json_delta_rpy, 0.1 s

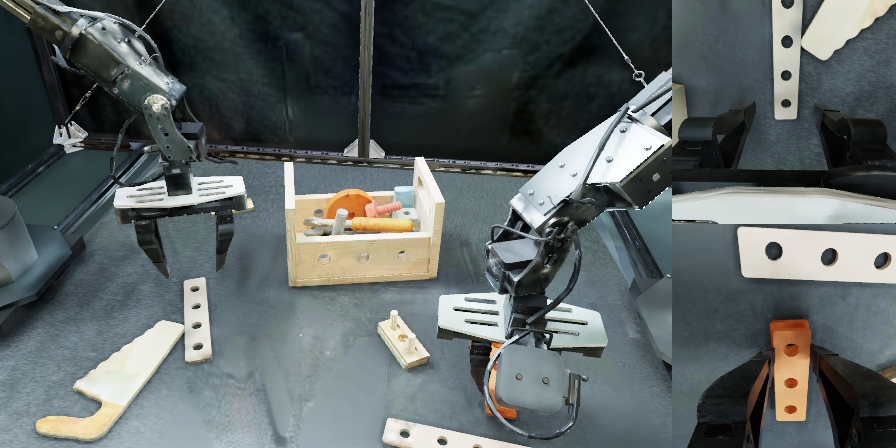R -99 -192 21, 0 -2 -100, 6 100 -2, 26. L 25 187 52, -1 0 -100, -38 93 1, 57. Camera -495 -67 480, 83 11 -55, 13 -99 0

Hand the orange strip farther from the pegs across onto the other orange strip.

{"right": {"position": {"x": -0.3, "y": -0.7, "z": -0.5}, "grip": 0.73}}
